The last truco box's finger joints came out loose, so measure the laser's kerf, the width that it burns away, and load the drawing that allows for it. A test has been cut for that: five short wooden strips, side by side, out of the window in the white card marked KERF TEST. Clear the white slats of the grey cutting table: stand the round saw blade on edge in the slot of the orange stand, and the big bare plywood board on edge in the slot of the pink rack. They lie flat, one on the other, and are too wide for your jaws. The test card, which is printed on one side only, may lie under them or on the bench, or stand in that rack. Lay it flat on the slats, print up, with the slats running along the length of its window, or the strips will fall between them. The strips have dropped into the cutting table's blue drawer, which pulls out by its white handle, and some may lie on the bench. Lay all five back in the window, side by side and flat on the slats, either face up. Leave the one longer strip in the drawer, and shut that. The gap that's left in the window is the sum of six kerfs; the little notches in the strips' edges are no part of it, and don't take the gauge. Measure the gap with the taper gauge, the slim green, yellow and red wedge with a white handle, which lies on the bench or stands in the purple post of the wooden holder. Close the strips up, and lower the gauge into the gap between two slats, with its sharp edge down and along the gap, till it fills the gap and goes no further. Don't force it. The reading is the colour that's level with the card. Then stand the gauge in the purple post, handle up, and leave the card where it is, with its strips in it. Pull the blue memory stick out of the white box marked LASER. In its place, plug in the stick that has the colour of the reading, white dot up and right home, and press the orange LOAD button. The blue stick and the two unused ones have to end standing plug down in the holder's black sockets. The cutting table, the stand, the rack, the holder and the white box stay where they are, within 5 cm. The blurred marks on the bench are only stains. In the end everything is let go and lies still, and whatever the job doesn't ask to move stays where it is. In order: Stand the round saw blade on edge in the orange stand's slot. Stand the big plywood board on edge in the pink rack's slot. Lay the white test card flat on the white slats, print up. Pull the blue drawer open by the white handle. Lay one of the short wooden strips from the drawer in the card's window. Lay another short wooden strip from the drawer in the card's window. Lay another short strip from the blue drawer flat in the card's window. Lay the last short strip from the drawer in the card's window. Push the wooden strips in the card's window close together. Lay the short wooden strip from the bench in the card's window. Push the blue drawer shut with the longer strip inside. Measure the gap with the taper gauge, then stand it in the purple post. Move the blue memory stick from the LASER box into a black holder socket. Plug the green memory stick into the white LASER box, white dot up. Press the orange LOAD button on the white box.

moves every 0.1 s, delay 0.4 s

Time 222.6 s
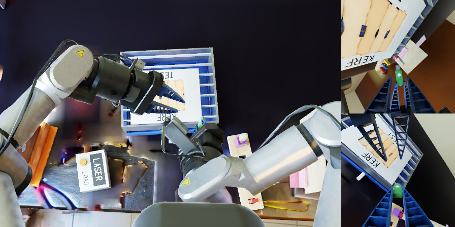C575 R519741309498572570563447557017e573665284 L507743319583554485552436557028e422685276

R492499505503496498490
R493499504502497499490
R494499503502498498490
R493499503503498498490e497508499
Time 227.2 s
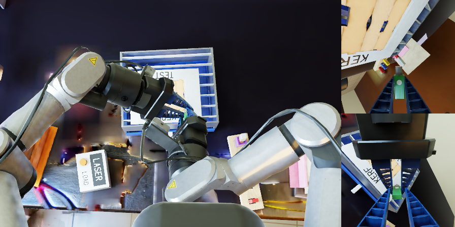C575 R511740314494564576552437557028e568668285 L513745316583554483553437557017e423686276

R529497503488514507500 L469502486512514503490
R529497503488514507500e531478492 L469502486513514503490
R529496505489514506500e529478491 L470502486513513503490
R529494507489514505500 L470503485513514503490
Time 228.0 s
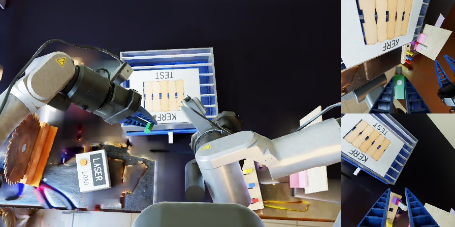C575 R530736310504584554577463552028e586657280 L489744307572566476569429514017e409680271

L471510485512514503490
L471511484512514503490
L472511484513513503490
L472512484513513503490
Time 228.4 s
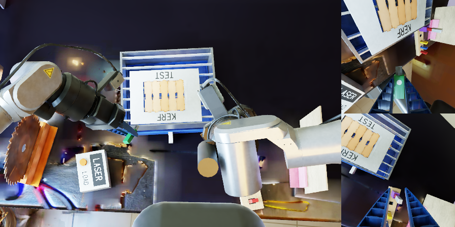C575 R536735311505588547583470547028e593654277 L477747301563573475573433487017e402676266

L472512484513514503490
L473513484512513503490
L474513484512513503490
L475513484513514503490
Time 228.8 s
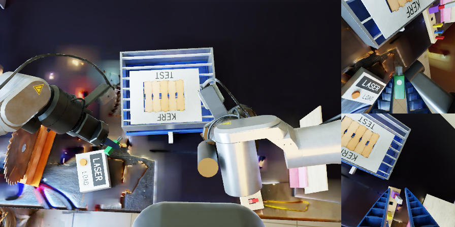C575 R536735311506588547583470546028e593654277 L465751295555580477570441460017e395673260

L475513485513514503490
L476513484512513503490
L477514484512513504490
L477515483512514504490
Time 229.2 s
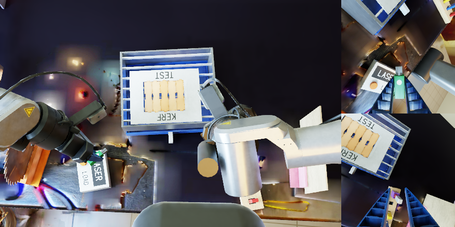C575 R536735311506588547583470546028e593654277 L455757289548586483561453436017e389670253

L477515482512514503490
L478515483512513503490
L478515483512513503490
L481519484510512503490
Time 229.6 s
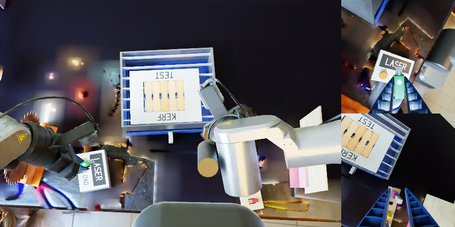C575 R536735311506588547583470546028e593654277 L445762283541591491547470417017e384665245

L483521486508510503490
L488519489507508502490
L491512492504504501490
L493511495502503501490
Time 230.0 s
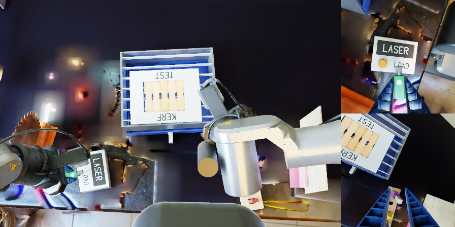C575 R536735311506588547583470546028e593654277 L437769278537593500530488405017e381662238

L494511498502502501490
L497511497502502501490
L498510497
L498508498e500508495
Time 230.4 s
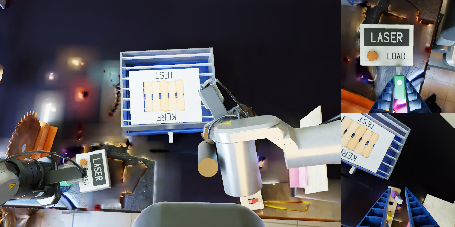C575 R536735311506588547583470546028e593654277 L433775274535594505520497402017e381662235

L498505499501501500490
L499504500
L501504501
L502505502
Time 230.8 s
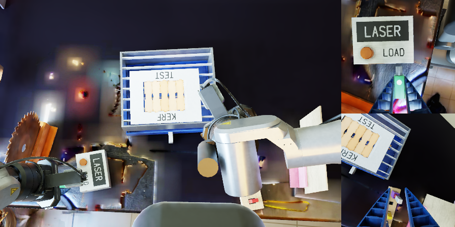C575 R536735311506588547583470546028e593654277 L431779273534594506518499402018e381665235

L502505501
L500503501
hold
hold
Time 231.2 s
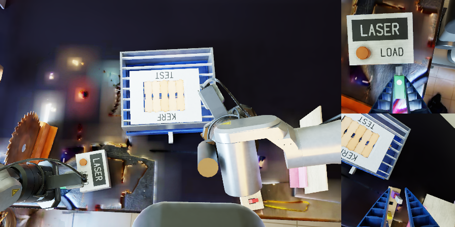C575 R536735311506588547583470546028e593654277 L432781273534594506517500401018e381667234

hold
hold
hold
hold
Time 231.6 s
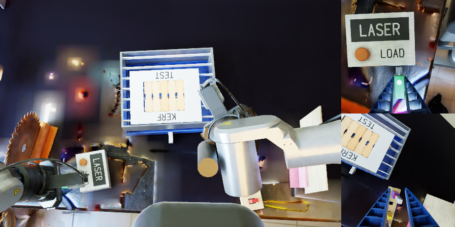C575 R536735311506588547583470546028e593654277 L432782273534594506517500402018e381668234

L501500500
L502500500500499500490
L503500500
L504500500
L505500500
L505500500
L505499501
L505499501
L504499501
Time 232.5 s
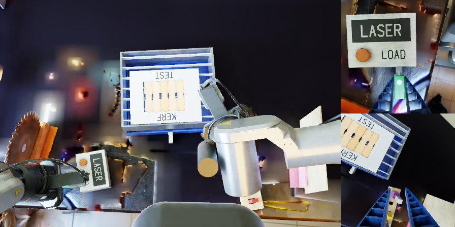C575 R536735311506588547583470546028e593654277 L432782274534594507518500402018e381668234

L503499501
L503499501
L503499501
L503500501
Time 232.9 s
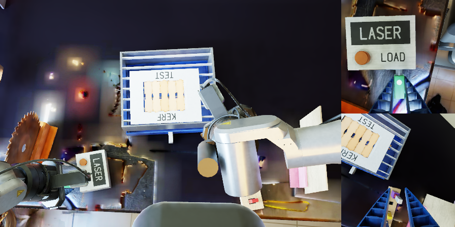C575 R536735311506588547583470546028e593654277 L433782274534594506518500402018e382669234

L503500501
L503500501
L502500500
L502500500
L500499500
L498498500
L499499500
L500500500
L502500501
L503500501
L503499501
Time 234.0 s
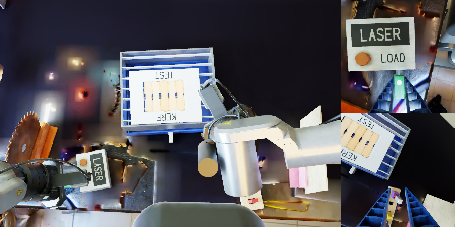C575 R536735311506588547583470546028e593654277 L434782274534594506518500402018e382669234

L503499501
L502499501
hold
hold
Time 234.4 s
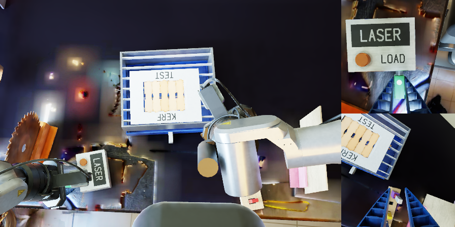C575 R536735311506588547583470546028e593654277 L434782274534594506518500402017e382669234

hold
L502499501
L504500501
L505500501
L505500501
L505500501
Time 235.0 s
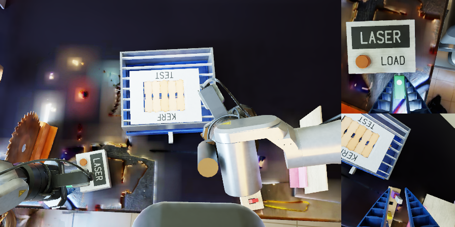C575 R536735311506588547583470546028e593654277 L435782274534594506518500402017e382669234

L505499501
L503499501
L502500501
L502500501
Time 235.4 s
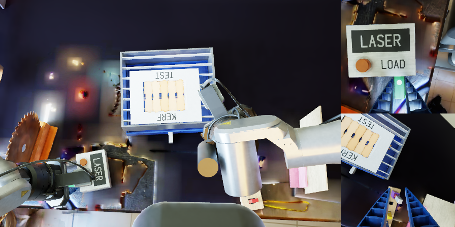C575 R536735311506588547583470546028e593654277 L437782274534594507518500402017e382670235

L502500501
hold
hold
hold
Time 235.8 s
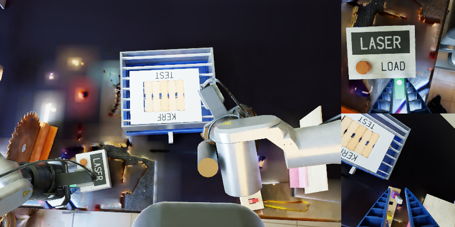C575 R536735311506588547583470546028e593654277 L437782274534594506518500402018e382671235

hold
L501500500500500500515
L500500500500500500515
L500499500500500500512
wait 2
L498500499
L498500499
hold
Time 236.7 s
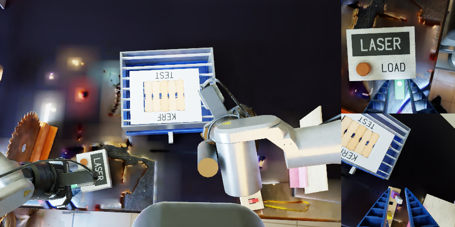C575 R536735311506588547583470546028e593654277 L438782275534594506518500402031e382670235

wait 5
L496489499
L493478498
L495470505500500502500
L500466509499500503500
L507478519499500505468
L510494523499500506468
L514500522500500505482
